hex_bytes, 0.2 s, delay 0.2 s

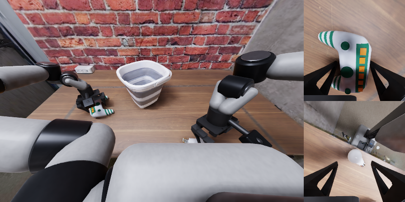R 212 325 128, 13 96 -23, -88 0 -47, 89. L -317 409 335, 10 99 -14, -85 1 -53, 89. Base. Camera 432, 1 73 69, 100 -1 0

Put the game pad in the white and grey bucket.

80080080080080080001E800800800800800800B78800800800
